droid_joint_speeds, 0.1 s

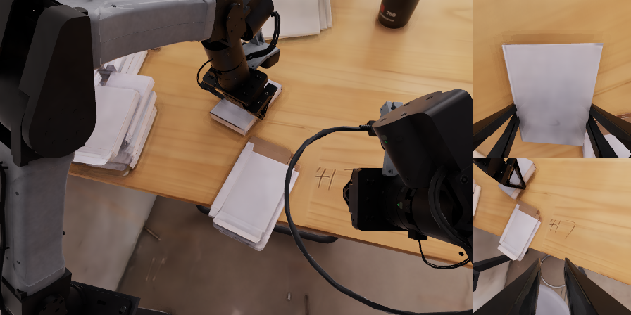R joints 45 74 51 -37 4 32, 229 -94 126, 39 30 -87, 26 -94 -21, 36. L joints -24 130 101 -54 2 1, 422 121 21, 10 -8 -99, -41 -91 3, 86. Camera 40 -10 558, 43 19 -88, 23 -97 -10

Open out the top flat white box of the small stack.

[0.06, 0.13, 0.07, -0.19, 0.03, 0.33, 0.64, 0.02, -0.01, -0.03, 0.04, 0.05, 0.01, 0.15]
